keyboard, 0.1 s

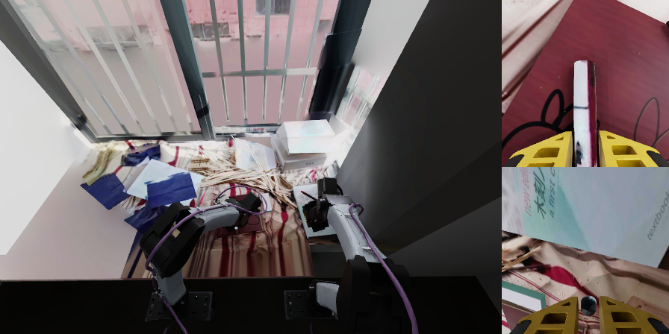R 208 728 323, -12 96 27, 24 29 -93, 10. L -112 800 363, -34 84 42, 77 0 63, 14. Camera 821, -2 78 63, 100 2 0

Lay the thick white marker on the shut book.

R> x7 L> r7 x9
